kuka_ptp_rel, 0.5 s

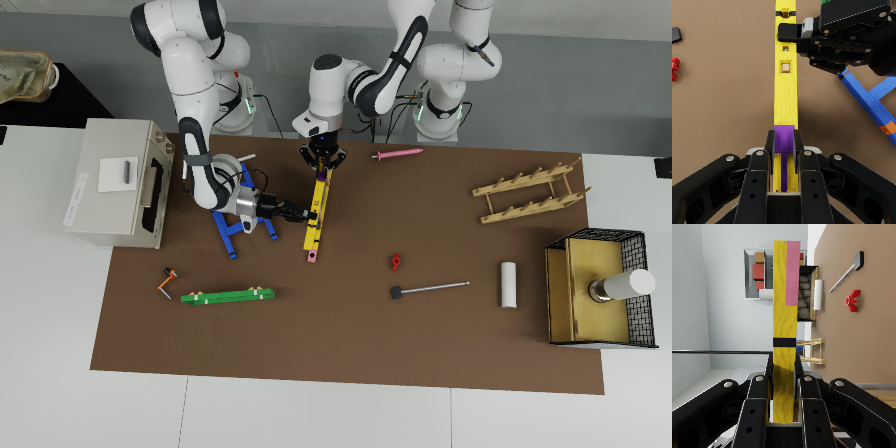R joints 5 10 7 -136 109 105 -59, 504 -42 191, 20 98 0, 1 0 -100, 19. L joints -2 -22 -52 -135 6 141 -48, 378 -20 219, 51 -6 -86, -13 -99 -1, 20. Camera 875 42 1449, -27 -1 -96, -4 100 0

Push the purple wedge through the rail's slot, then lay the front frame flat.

R: PTP_REL {A1 0.02, A2 -0.05, A3 0.02, A4 -0.04, A5 0.04, A6 0.02, A7 -0.02}
R: GRIP(0.3)
L: PTP_REL {A1 -3.20, A2 -3.17, A3 1.28, A4 -2.31, A5 -2.43, A6 -0.73, A7 0.17}
L: GRIP(0.1)
